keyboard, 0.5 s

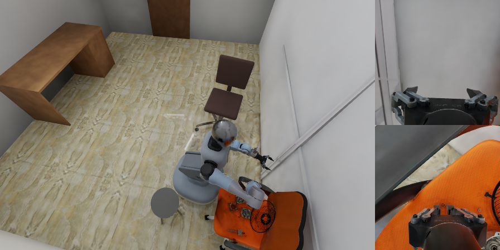R 559 1746 375, 10 100 -1, 43 -5 -90, 15. L 807 1591 611, 83 23 -50, -51 -1 -86, 103. Camera 1760, 0 83 56, 100 0 0

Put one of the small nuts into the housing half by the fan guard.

R> x14
